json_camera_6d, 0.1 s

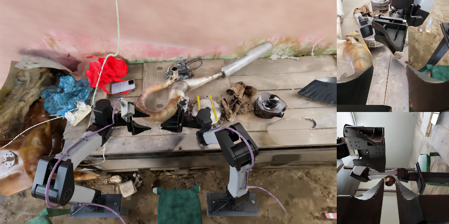R -24 62 890, -99 -12 3, -3 50 86, 21. L -92 42 867, 99 -7 13, 13 86 -50, 61. Camera 981, -2 -51 -86
{"right": {"position": [-0.024, 0.062, 0.890], "rotation": [0.120, -0.857, 0.502, -0.031, 0.502, 0.864], "gripper": 0.021}, "left": {"position": [-0.092, 0.042, 0.867], "rotation": [0.078, -0.511, -0.856, 0.132, 0.856, -0.499], "gripper": 0.061}}

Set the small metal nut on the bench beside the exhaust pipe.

{"right": {"position": [-0.023, 0.046, 0.885], "rotation": [0.179, -0.831, 0.527, -0.058, 0.526, 0.849], "gripper": 0.000}, "left": {"position": [-0.089, 0.051, 0.867], "rotation": [0.071, -0.531, -0.844, 0.099, 0.846, -0.524], "gripper": 0.060}}
